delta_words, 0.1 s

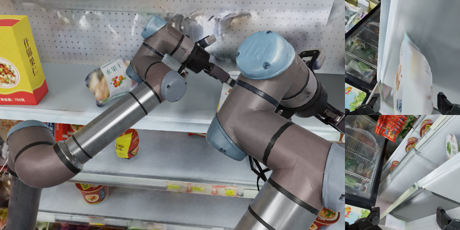R 336 385 514, 67 64 37, -48 0 88, 88. L 189 476 815, 82 56 -8, -15 35 93, 88. Camera 877, 0 59 80, 100 0 0

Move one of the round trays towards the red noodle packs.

R right 0 L right 19 down 12 away 11 tipaway 1 cw 2 tipright 1
